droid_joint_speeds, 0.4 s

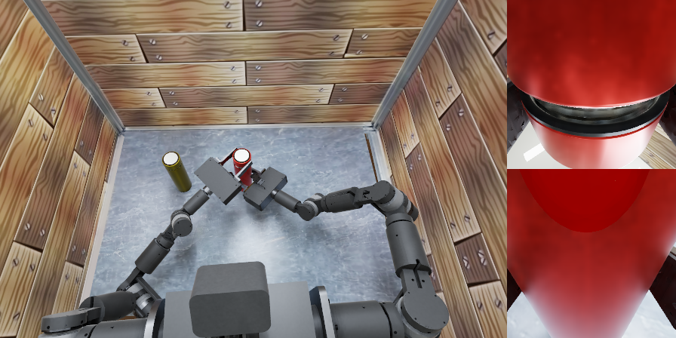R joints -19 78 132 71 -59 -43 -22, 544 -23 110, 68 69 -27, 71 -70 0, 65. L joints -102 -100 134 -91 -49 7 -133, 544 -23 240, 63 -75 20, 77 64 0, 68. Camera 7 -35 1117, 49 -3 -87, -7 -100 -1

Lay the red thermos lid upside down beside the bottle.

[0.00, 0.00, 0.00, 0.00, 0.00, 0.00, 0.00, 0.39, 0.06, -0.22, -0.18, -0.13, 0.28, 0.30, -0.09, 0.40]
